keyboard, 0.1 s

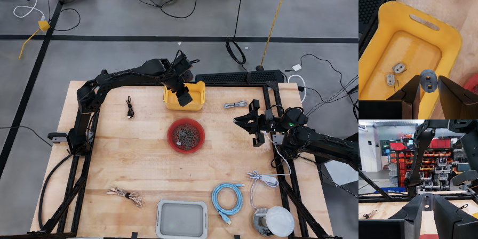R 216 777 358, -99 -14 4, 4 0 100, 8. L 24 861 542, 44 88 19, 40 -1 -91, 13. Camera 1015, 0 91 43, 100 0 0

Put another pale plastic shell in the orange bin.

R> x8 L> a9 f22 w15 k1 q2 j2 x13
